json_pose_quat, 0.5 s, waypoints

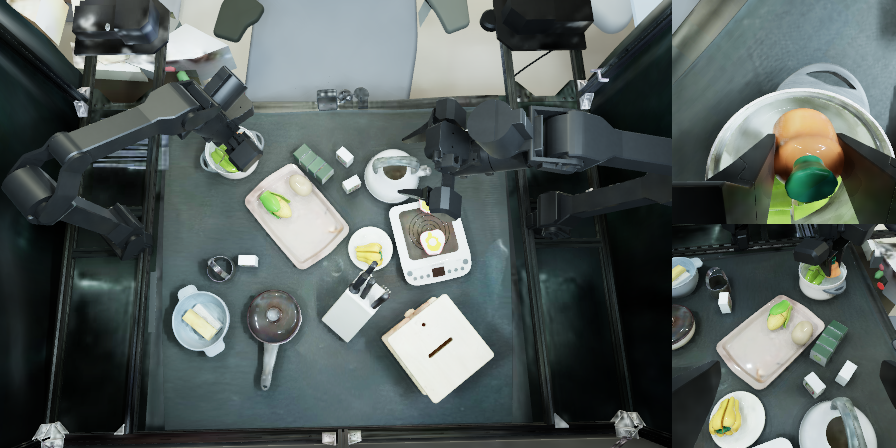R 53 -113 300, 12 78 -62, 99 -16 -1, 86. L 211 215 79, 17 -20 -96, -78 -63 0, 28. Camera -189 17 1000, 21 -1 -98, -5 -100 0
{"right": {"position": [0.053, -0.113, 0.300], "rotation": [0.286, -0.688, -0.581, -0.329], "gripper": 0.086}, "left": {"position": [0.211, 0.215, 0.079], "rotation": [0.056, 0.894, -0.428, 0.121], "gripper": 0.028}}

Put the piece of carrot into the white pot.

{"left": {"position": [0.210, 0.215, 0.061], "rotation": [0.056, 0.895, -0.425, 0.121], "gripper": 0.018}}
